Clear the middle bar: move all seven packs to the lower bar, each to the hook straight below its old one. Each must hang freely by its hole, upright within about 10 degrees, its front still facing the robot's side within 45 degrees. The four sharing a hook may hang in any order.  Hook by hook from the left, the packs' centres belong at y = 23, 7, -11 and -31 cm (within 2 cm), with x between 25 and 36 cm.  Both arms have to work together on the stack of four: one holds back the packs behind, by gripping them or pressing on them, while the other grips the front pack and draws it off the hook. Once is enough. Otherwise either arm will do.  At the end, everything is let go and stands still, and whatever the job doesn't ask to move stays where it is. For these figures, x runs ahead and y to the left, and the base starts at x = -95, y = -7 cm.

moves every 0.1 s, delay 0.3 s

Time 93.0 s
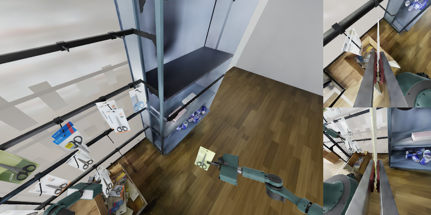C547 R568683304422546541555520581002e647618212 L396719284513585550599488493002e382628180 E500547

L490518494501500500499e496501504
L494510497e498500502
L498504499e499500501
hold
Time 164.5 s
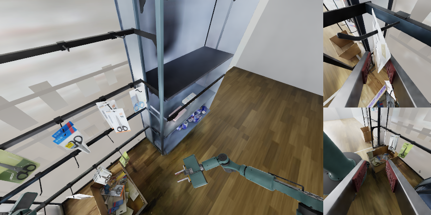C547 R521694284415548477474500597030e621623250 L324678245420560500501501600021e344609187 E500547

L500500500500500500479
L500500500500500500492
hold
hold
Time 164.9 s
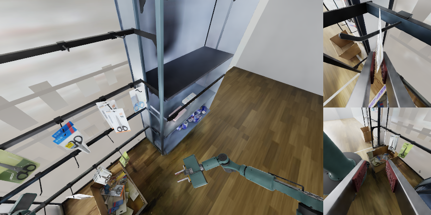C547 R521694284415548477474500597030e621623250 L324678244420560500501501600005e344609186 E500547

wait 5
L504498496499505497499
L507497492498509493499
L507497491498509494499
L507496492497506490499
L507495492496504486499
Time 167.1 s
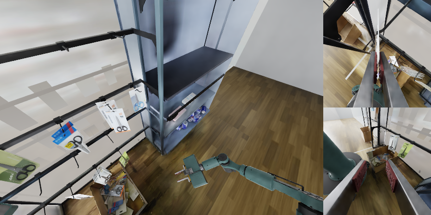C547 R521694284415548477474500597030e621623250 L333670235453588501514507599002e335581172 E500547

L507493492
L508493492
L507493492
L507493492
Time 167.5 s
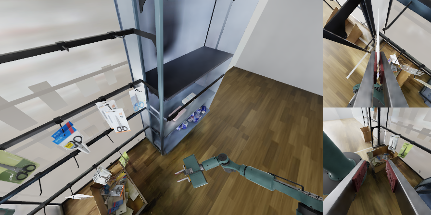C547 R521694284415548477474500597030e621623250 L336666232453588501514507599002e337580170 E500547

L504496495
L501499498
hold
hold
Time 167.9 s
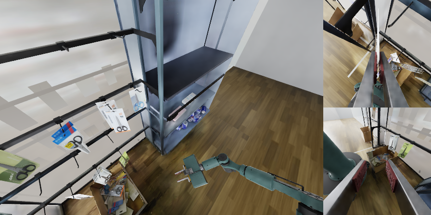C547 R521694284415548477474500597030e621623250 L339664229453588501514507599002e337578167 E500547

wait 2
L499503500e500502501
L497511499500498500499e501507502
L493521497499496501499e503514502
L491531497499495502499e505520504
L490540496500494502499e507524505
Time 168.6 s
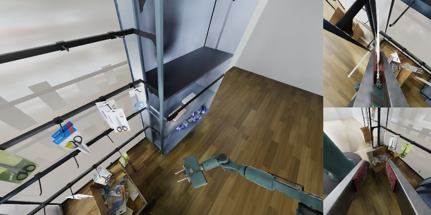C547 R521694284415548477474500597030e621623250 L339665227453588500514507599002e338579167 E500547

L490546496500494502499e508527507
L491552496499494503499e509532510
L494554499500495502499e510534514
L497556501500496502499e511534517
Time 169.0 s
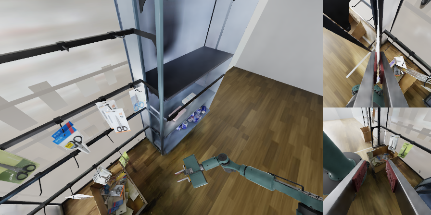C547 R521694284415548477474500597030e621623250 L335679225451587495506509599002e340587169 E500547

L500554503499496502499e512534520
L503554506e513534523
L504550509500499501499e512531525
L505545511e512528526
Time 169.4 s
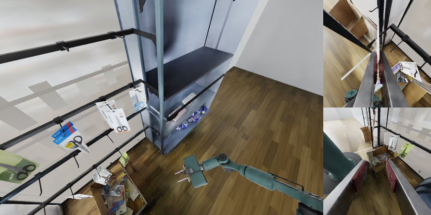C547 R521694284415548477474500597030e621623250 L332703223448585489498511599002e345601175 E500547

L505538514500500501499e511525526
L505531514500501501499e510521524
L504525514501501501499e509516521
L503518511e506512516
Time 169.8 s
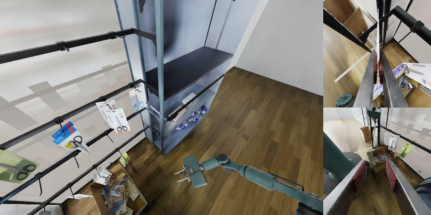C547 R521694284415548477474500597030e621623250 L334724225447584488496512599002e350613184 E500547

L502510507500501501499e504507510
L501503503e502503504
hold
hold
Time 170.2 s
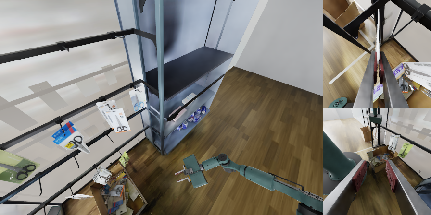C547 R521694284415548477474500597030e621623250 L335733230446583489497511599002e353619192 E500547

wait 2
L499504504
L498508508
L498509510
L499506507
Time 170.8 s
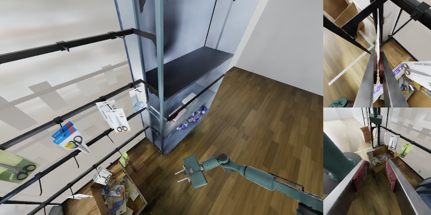C547 R521694284415548477474500597030e621623250 L335734230445583489497512599002e353620193 E500547

L498506506
L497507505
L497506505
L498504504
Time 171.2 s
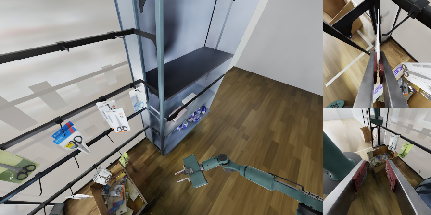C547 R521694284415548477474500597030e621623250 L334737234445583489497511599002e355622196 E500547

L498504504
L498505503
L497505504
L497504504
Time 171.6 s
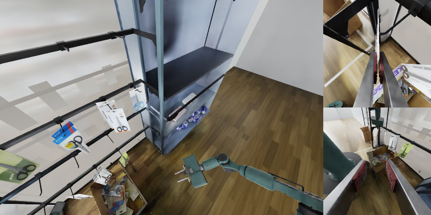C547 R521694284415548477474500597030e621623250 L333739235445583489497511599002e356624199 E500547

L498503503
L498503503
L498503502
L498502502
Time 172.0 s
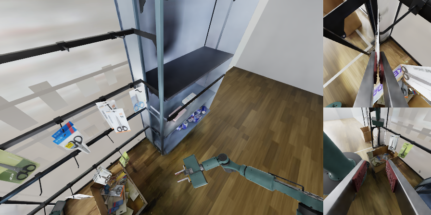C547 R521694284415548477474500597030e621623250 L332741236445583489497511599002e356624200 E500547

L498502502
L498502502
L498501502
L499501501
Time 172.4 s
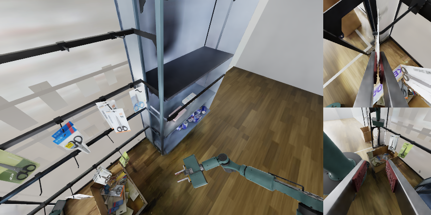C547 R521694284415548477474500597030e621623250 L331742237445583489497511599002e357625201 E500547

L499502501
L498502501
L498501502
L499501502
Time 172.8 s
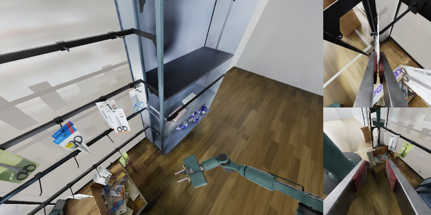C547 R521694284415548477474500597030e621623250 L331743237445583489497511599002e357625202 E500547

L499502501
L498502501
L498501501
L499501502
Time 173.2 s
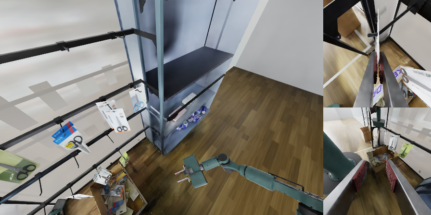C547 R521694284415548477474500597030e621623250 L330744238445583489497511599002e357625203 E500547

L499501502
hold
hold
hold
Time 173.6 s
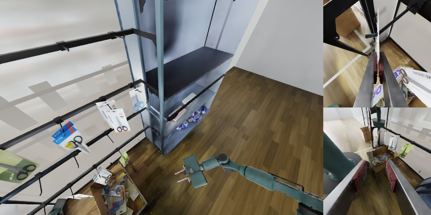C547 R521694284415548477474500597030e621623250 L329744239445583489497511599002e357626204 E500547

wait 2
L497502502502498504499
L495504504503495508499
L496504506504494510499
L497504507504494511499
L497504507504493511499e534516517
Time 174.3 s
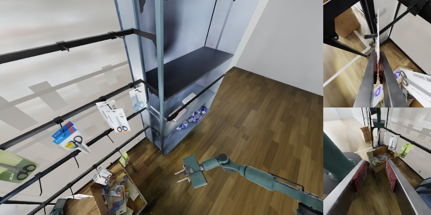C547 R521694284415548477474500597030e621623250 L328745239442581489494510599002e360627205 E500547

L497503508504493511499e535514520
L500503505502496506514
L502501504501499501512
hold
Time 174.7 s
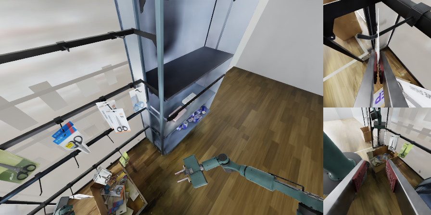C547 R521694284415548477474500597030e621623250 L326746241431572487485503599002e370633211 E500547

hold
hold
hold
L504497501
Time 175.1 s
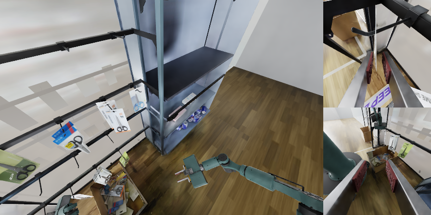C547 R521694284415548477474500597030e621623250 L327747242428568486482500598014e375635214 E500547

L509494502
L511492502
L511492500e511502486
L511493500500500500508e514503485
L512493498500500500508
L510493495
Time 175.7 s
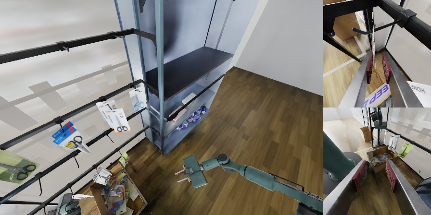C547 R521694284415548477474500597030e621623250 L330744245428568487482499598014e375635212 E500547

L508493492
L507492492
L507492492e510500483
L508493491e513500482
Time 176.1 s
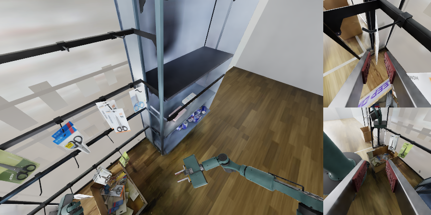C547 R521694284415548477474500597030e621623250 L334741243428568487482499598021e379635206 E500547

L509493490
L504496494
L501499498
hold
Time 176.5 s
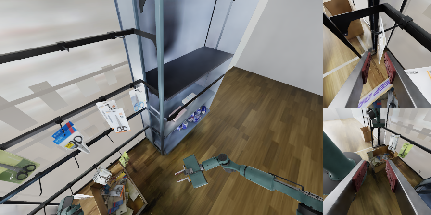C547 R521694284415548477474500597030e621623250 L337738240428568487482499598021e381635200 E500547

hold
L500501499500501499500e500499498
L501503498499502497500e499498494
L502506496499505495500e499497489
L503509496500508493500e498495482
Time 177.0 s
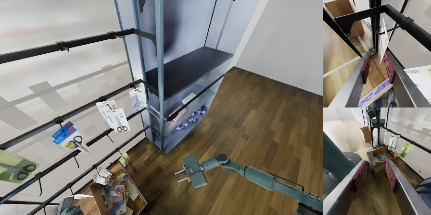C547 R521694284415548477474500597030e621623250 L338737239428568487482499598021e382634198 E500547

L504509493500510491500e498493477
L504507494500513490500e498490473
L504505493500516490500e498488469
L505501495500518490500e497485468
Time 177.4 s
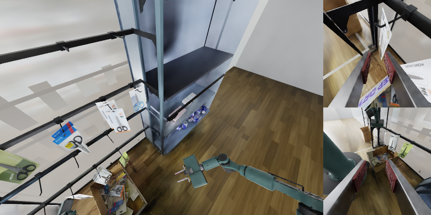C547 R521694284415548477474500597030e621623250 L339740238434575493491501600021e381633193 E500547

L504495496501521491500e497482465
L504489498503523492500e497478463
L505482499504525493500e497475463
L505475501504527495500e497473463
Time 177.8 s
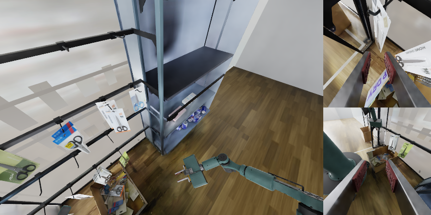C547 R521694284415548477474500597030e621623250 L342741237446584509517500599021e380627180 E500547

L507468502505528497500e497470465
L509462504506530499500e497468466
L511457504506531501500e498467469
L515453503506531502500e498465471
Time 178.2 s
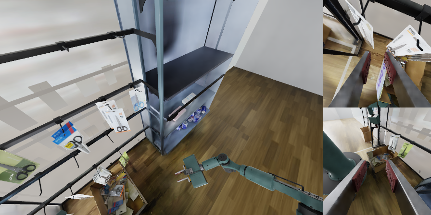C547 R521694284415548477474500597030e621623250 L344732238463587533553491584021e379617164 E500547

L518452502507530503500e498465474
L520452501507529504500e498466478
L523453500506529505500e498467481
L524456499506527504500e498469484
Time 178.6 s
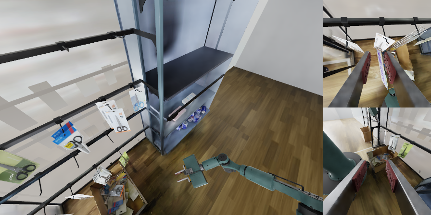C547 R521694284415548477474500597030e621623250 L348716241480583552583486554021e378604153 E500547

L523461498506523504500e498472487
L521466497505520504500e499476490
L518473496504516502500e499481492
L514481497503512502500e499486495
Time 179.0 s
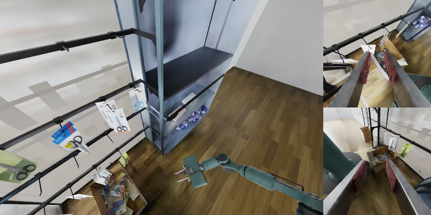C547 R521694284415548477474500597030e621623250 L359694242502575566599489509021e377590144 E500547

L508489498501507501500e500492497
L503496499e500497499
hold
hold
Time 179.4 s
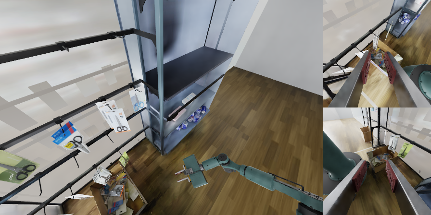C547 R521694284415548477474500597030e621623250 L366683241514571569599493487021e377583141 E500547

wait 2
L502500501501500499500e503502500
L506499505504501497500e505507501
L510497510508502494500e506513503
L513492518512502491500e507518505
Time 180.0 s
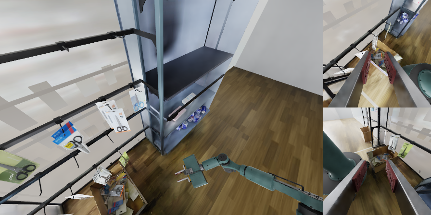C547 R521694284415548477474500597030e621623250 L366683241515571568599493486021e377583141 E500547

L513485524517501490500e509522507
L508477529523499491500e511526510
L500469531527497492500e512528512
L490462529530494495500e513530514
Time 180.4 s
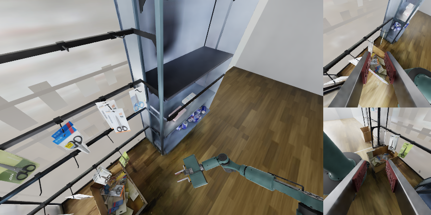C547 R521694284415548477474500597030e621623250 L370680245524560577597486481021e380588143 E500547

L479458525533490498500e513529516
L471457517532486501500e512528517
L467460508529484503500e512524516
L466466500526483504500e510522516
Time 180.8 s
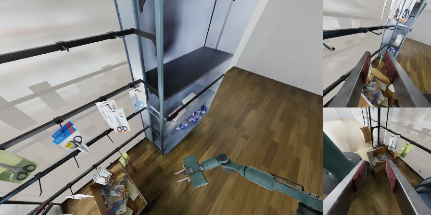C547 R521694284415548477474500597030e621623250 L370669256524527593597485479021e384598147 E500547

L470472496521484505500e508518514
L477481494515487504500e507513511
L486490495509492503500e504508507
L495496498503497501500e502503502
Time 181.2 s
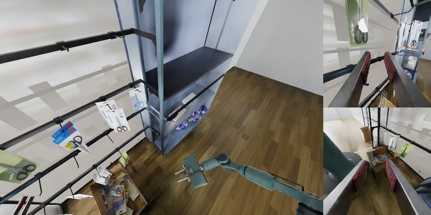C547 R521694284415548477474500597030e621623250 L355651260500481598600497500021e389609154 E500547

hold
hold
hold
hold
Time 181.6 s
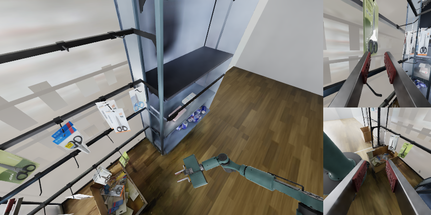C547 R521694284415548477474500597030e621623250 L350647258491470595600500509021e391612156 E500547

L495500503500501500500
L491499505501503500500
L494499504
L494499504500502500500
L492499504500503500500
L493499504500503500500
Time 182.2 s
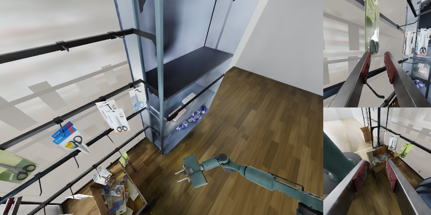C547 R521694284415548477474500597030e621623250 L348647259493470595600499507021e388612158 E500547

L494499505500503500500
L494499505
L495499504501502500500
L496500503
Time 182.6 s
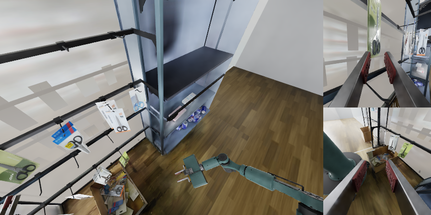C547 R521694284415548477474500597030e621623250 L346646261497470595600499503021e384613159 E500547

L497500505
L498499505
L498499505
L499500504500501500500
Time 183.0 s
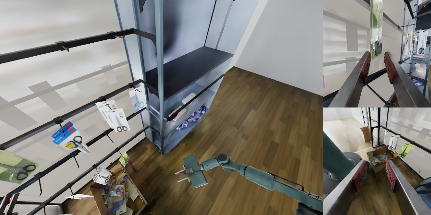C547 R521694284415548477474500597030e621623250 L344646262499469595600499501021e380613161 E500547

L499500504
L499500503
L499500503
L500500502
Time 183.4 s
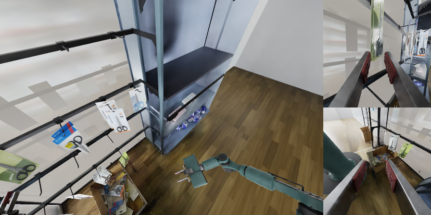C547 R521694284415548477474500597030e621623250 L343646264499469595600499500021e379614162 E500547

L500500502
L500500503
L500500503
L500500503
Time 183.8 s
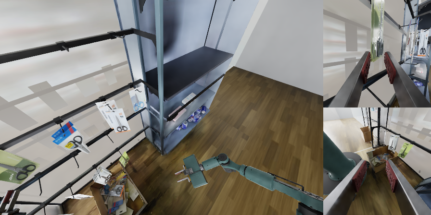C547 R521694284415548477474500597030e621623250 L343646265500469595600499500021e379614162 E500547

L500500503
L500500503
L500500503
L500500502
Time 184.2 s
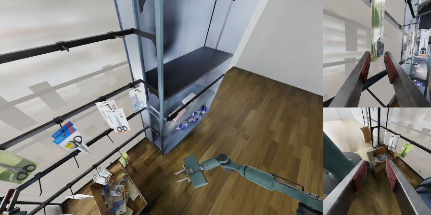C547 R521694284415548477474500597030e621623250 L343646266499469595600499500021e379614163 E500547

L500500502
L500500503
L500500502
hold
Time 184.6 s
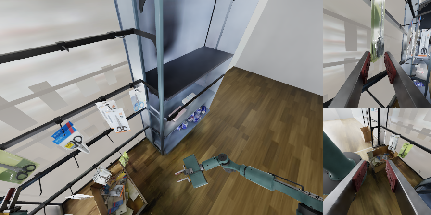C547 R521694284415548477474500597030e621623250 L342646267499469595600499500021e379615163 E500547

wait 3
L501499503
L501499506
L500500506500501500500
L500500505
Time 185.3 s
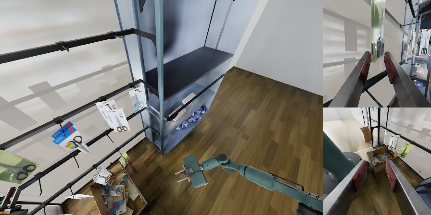C547 R521694284415548477474500597030e621623250 L343646268499469595600499500021e379615163 E500547

L500499505
L500499505
L501499504
L501500503
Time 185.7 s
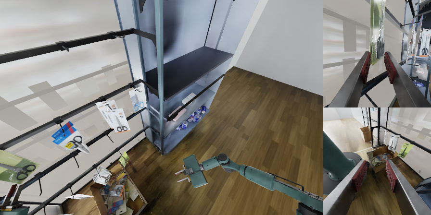C547 R521694284415548477474500597030e621623250 L343646270500469595600499500021e378615164 E500547

L501500501500502500500
L502500500
L503500500500502500500
L503500500
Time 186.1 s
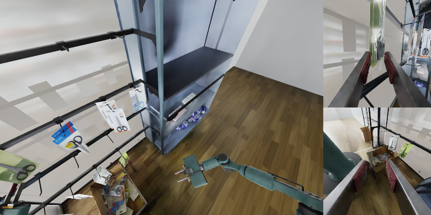C547 R521694284415548477474500597030e621623250 L343645271501469595600499499021e378616165 E500547

L503500499500502500500
L503500499
L502500500500502500500
L502501500
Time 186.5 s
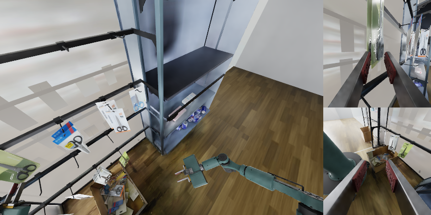C547 R521694284415548477474500597030e621623250 L344645272503468595600499497021e377616165 E500547

L502500500500502500500
L503500500
L503500500500502500500
L503500499
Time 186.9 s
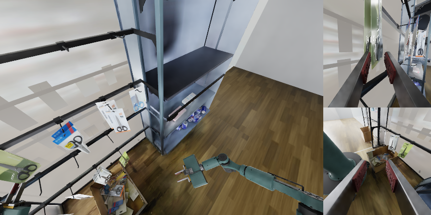C547 R521694284415548477474500597030e621623250 L345645272505468595600499494021e376615165 E500547

L502500499500502500500
hold
hold
hold
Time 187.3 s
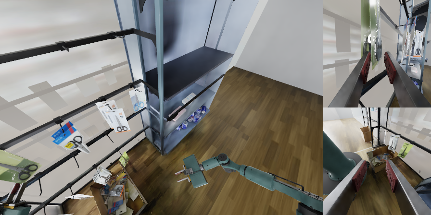C547 R521694284415548477474500597030e621623250 L346645272508468594600499491021e375615166 E500547

hold
L499500502505501499500
L499500503509501498500
L499500505509501498500
L499500504508501498500
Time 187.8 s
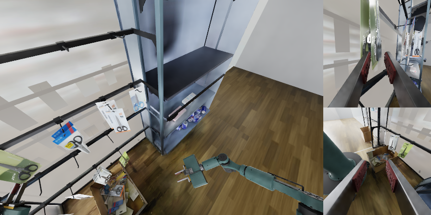C547 R521694284415548477474500597030e621623250 L346646271509467594600499490021e374616167 E500547

L500500503505500499500
L500499503504501499494
L499499503506501498494
L499500503506501498500
